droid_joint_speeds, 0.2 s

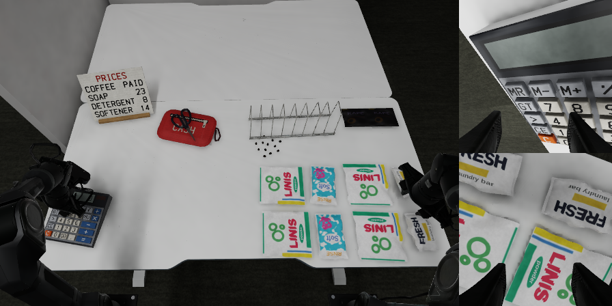R joints -26 89 -57 -11 54 51, 258 -471 143, 7 -21 -98, -94 -33 0, 51. L joints 21 109 -57 35 45 22, 277 506 58, -9 42 -90, -48 -81 -33, 52. Camera 14 -7 861, 48 2 -88, 0 -100 -2

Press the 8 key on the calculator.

[0.00, 0.00, 0.00, 0.00, 0.00, 0.00, 0.48, -0.02, 0.14, 0.06, 0.12, -0.16, -0.19, 0.48]
